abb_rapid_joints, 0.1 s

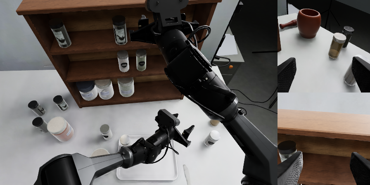R joints 51 97 -119 -51 50 42, 424 -72 533, 98 11 -14, 12 -99 2, 63. L joints -58 114 -69 -27 -22 11, 289 -188 162, 52 -81 -28, -79 -58 19, 74. Camera 9 -3 778, 58 -2 -81, -6 -100 -2
T_ROB_R: MoveAbsJ [51.0,97.3,-119.4,-50.9,50.4,42.5], vmax, fine, tool0;
T_ROB_R: g_MoveTo 62.8;
T_ROB_L: MoveAbsJ [-58.4,114.1,-69.5,-27.3,-22.1,10.9], vmax, fine, tool0;
T_ROB_L: g_MoveTo 73.8;

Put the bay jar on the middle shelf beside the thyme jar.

T_ROB_R: g_MoveTo 63.5;
T_ROB_L: MoveAbsJ [-63.8,120.6,-74.0,-35.7,-30.0,18.2], vmax, fine, tool0;
T_ROB_L: g_MoveTo 74.4;
